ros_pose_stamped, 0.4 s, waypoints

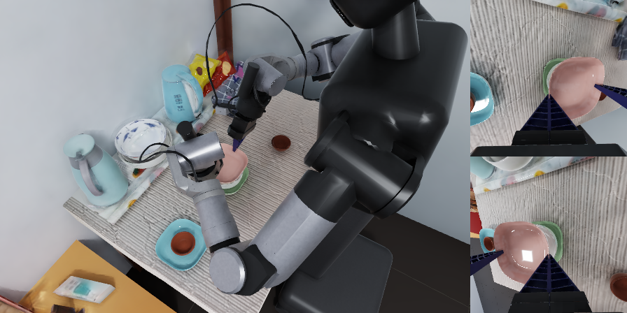R 340 21 114, 21 33 -92, 0 -94 -34, 2. L 336 161 115, 17 -33 -93, 0 -94 34, 2. Camera 16 545 894, 31 -51 -80, -86 -52 0
right_pose: {position: {x: 0.3402, y: 0.0208, z: 0.1143}, orientation: {x: -0.980, y: 0.018, z: -0.106, w: 0.169}}
right_gripper: {position: 0.0019}
left_pose: {position: {x: 0.3357, y: 0.1610, z: 0.1153}, orientation: {x: 0.982, y: 0.015, z: 0.083, w: 0.172}}
left_gripper: {position: 0.0020}

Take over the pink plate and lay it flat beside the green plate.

right_pose: {position: {x: 0.3390, y: 0.0221, z: 0.1146}, orientation: {x: -0.980, y: 0.016, z: -0.105, w: 0.171}}
right_gripper: {position: 0.0000}
left_pose: {position: {x: 0.3352, y: 0.1607, z: 0.1165}, orientation: {x: 0.981, y: 0.019, z: 0.084, w: 0.174}}
left_gripper: {position: 0.0257}
